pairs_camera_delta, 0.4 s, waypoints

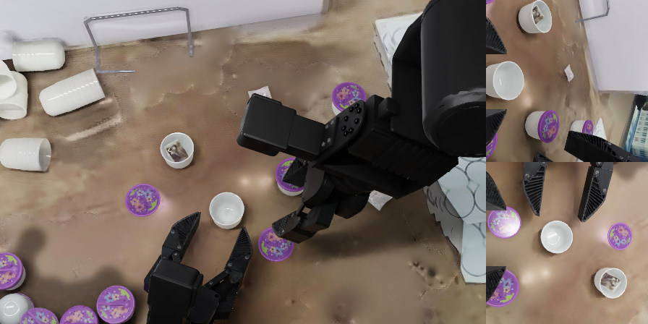R 57 46 776, -33 30 90, 24 -89 38, 57. L -31 86 810, 29 -63 72, 94 31 -12, 58. Camera 828, 0 -39 -92

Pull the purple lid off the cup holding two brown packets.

R: position x=+16 y=-57 z=+16 rotation rx=+0.7 ry=-0.9 rz=-2.9 grip=+1 | L: position x=+31 y=-22 z=-28 rotation rx=+0.1 ry=-0.6 rz=-3.1 grip=+1
